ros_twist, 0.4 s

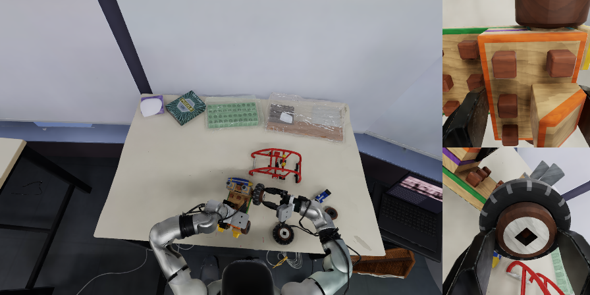R 331 -91 168, 32 91 -27, 64 0 77, 51. L 257 34 127, 6 -34 -94, -94 29 -17, 63. Camera 71 60 1021, 48 2 -88, 4 -100 0

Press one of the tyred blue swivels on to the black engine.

right_twist: {linear: {x: 0.000, y: 0.002, z: -0.001}, angular: {x: 0.00, y: 0.00, z: 0.00}}
right_gripper: {position: 0.038}
left_twist: {linear: {x: 0.000, y: 0.000, z: 0.000}, angular: {x: 0.00, y: 0.00, z: 0.00}}
left_gripper: {position: 0.050}
